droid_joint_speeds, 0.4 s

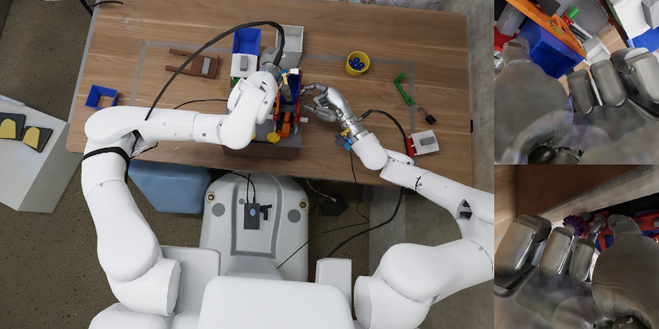R joints -2 -69 -105 -100 31 33 -28, 510 -91 156, 8 94 -34, -98 14 15, 19, tips -59 -146 234, -56 -173 235, -29 -143 139, -8 -144 134, 11 -149 126. L joints -10 37 81 -132 46 67 -61, 503 -34 241, -2 1 -100, 100 1 -2, 61, tips -72 133 222, -73 210 223, -33 153 124, -12 156 120, 8 161 112. Camera 107 43 1037, 20 2 -98, 8 -100 0

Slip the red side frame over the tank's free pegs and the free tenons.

[0.00, -0.01, 0.00, 0.00, 0.00, 0.00, 0.00, 0.78, 0.000, 0.000, 0.000, 0.000, 0.000, 0.000, 0.000, 0.000, 0.000, 0.000, 0.000, 0.000, 0.000, 0.000, 0.000, -0.01, 0.00, -0.01, 0.00, 0.00, 0.00, -0.01, 0.22, -0.007, -0.015, -0.001, -0.002, 0.004, 0.000, 0.000, 0.000, 0.000, 0.000, 0.000, 0.000, 0.000, 0.000, 0.000]
